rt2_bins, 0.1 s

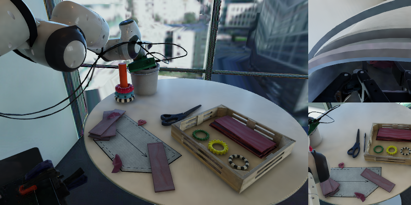R 809 394 66, 40 11 -91, -76 60 -26, 43. Camera 202 -431 463, 54 69 -47, 78 -62 -1

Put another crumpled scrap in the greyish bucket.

0 128 128 128 128 128 128 130
